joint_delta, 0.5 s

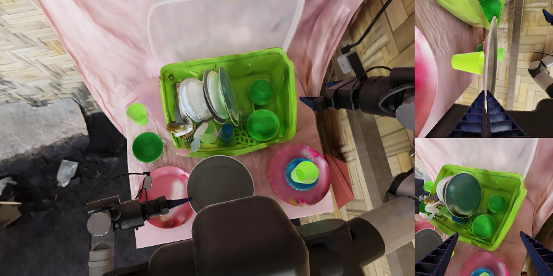R joints -19 -77 -32 -109 -97 93 -80, 395 -350 364, 56 37 -74, 32 -92 -22, 103. L joints 16 30 1 -118 105 79 87, 188 70 145, 11 -97 -23, 2 -23 97, 5. Camera 150 17 1076, 24 -5 -97, -22 -98 0

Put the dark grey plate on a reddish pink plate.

R627496457370514487706500 L572520583504559520537495
